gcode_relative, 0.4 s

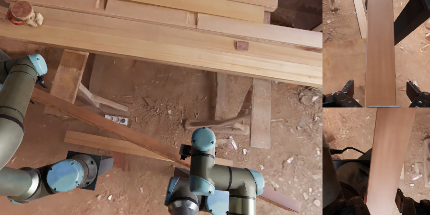R 120 -238 905, -27 -27 -92, 96 -14 -24, 49. L 311 558 822, -28 -28 -92, -94 25 21, 88. Camera 144 22 1863, 20 -4 -98, 16 -98 8

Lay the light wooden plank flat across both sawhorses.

T1 G91 G1 X0.0 Y0.0 Z0.0 A0.0 B0.0 C0.0 S6.7
T2 G91 G1 X-6.4 Y-23.7 Z0.6 A0.8 B-0.5 C0.0 S87.6
